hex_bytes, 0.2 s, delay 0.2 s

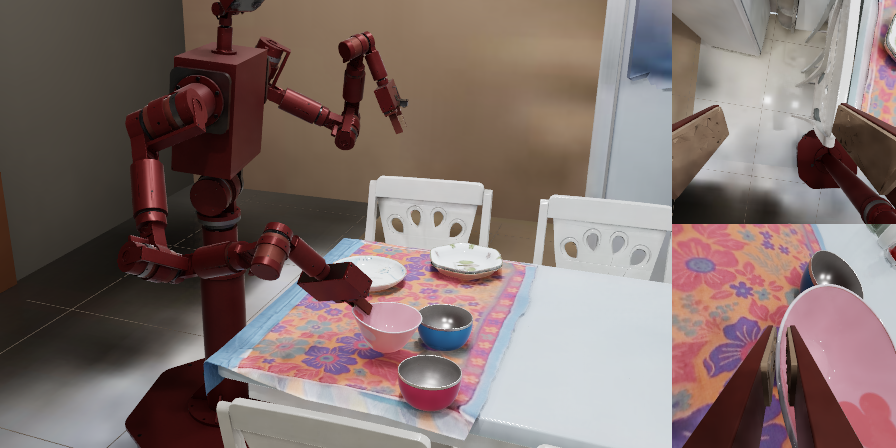R 61 760 1554, 62 72 31, 71 -35 -61, 6. L 201 571 2460, 38 92 -9, -21 -1 -98, 74. Base. Head -31 53. Camera 863, 0 34 94, 100 0 0

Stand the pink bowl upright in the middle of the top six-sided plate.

83181B7C5800800800FFF800800800800800800003800800800800800
